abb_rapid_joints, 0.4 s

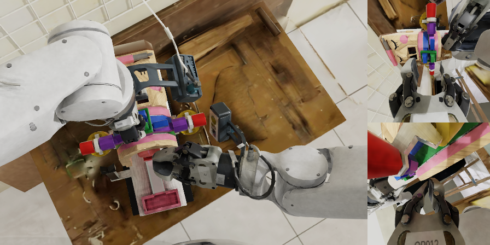R joints -40 -36 -16 -107 81 -22 6, 341 7 280, 44 88 -18, -52 9 -85, 0. L joints 6 -67 5 -92 9 -24 -70, 399 23 348, 0 -17 -99, -100 2 0, 54. Camera 175 1 1114, 25 -6 -97, -25 -97 0
T_ROB_R: MoveAbsJ [-40.1,-36.2,-16.1,-107.0,80.9,-22.0,5.9], vmax, fine, tool0;
T_ROB_R: g_MoveTo 0.0;
T_ROB_L: MoveAbsJ [6.4,-66.7,4.7,-92.0,9.1,-24.0,-69.9], vmax, fine, tool0;
T_ROB_L: g_MoveTo 53.9;

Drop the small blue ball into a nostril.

T_ROB_R: MoveAbsJ [-40.7,-34.3,-16.5,-108.8,79.6,-23.0,5.6], vmax, fine, tool0;
T_ROB_L: MoveAbsJ [2.3,-65.9,6.5,-93.0,5.9,-24.2,-69.2], vmax, fine, tool0;
T_ROB_L: g_MoveTo 54.4;
